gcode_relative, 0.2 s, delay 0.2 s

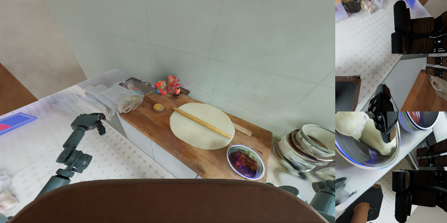R -81 -734 90, 6 2 -100, 97 -24 5, 73, tips -75 -65 115, -92 -147 119, -71 -164 116, -14 -82 63, 5 -92 53. L 501 428 123, -11 2 -99, 87 49 -9, 110, tips -77 58 117, -102 181 108, -78 194 104, -12 82 61, 8 91 52. Base. Camera 60 2 717, 71 -1 -71, 0 -100 0

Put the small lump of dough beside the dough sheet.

T1 G91 G1 X0.0 Y0.0 Z0.0 A0.0 B0.0 C0.0 S75.6
T2 G91 G1 X0.0 Y0.0 Z0.0 A0.0 B0.0 C0.0 S111.9
M100 (base) -4.4 -2.6 1.1
